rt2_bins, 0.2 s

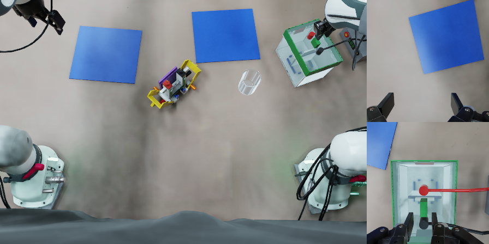R 434 -488 223, 1 0 -100, 36 -93 0, 31. L 398 435 293, 0 0 -100, -32 -95 0, 88. Camera -172 1 1146, 29 0 -96, 1 -100 1

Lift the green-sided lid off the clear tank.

0 128 128 121 128 128 128 164 128 128 128 128 128 128 0
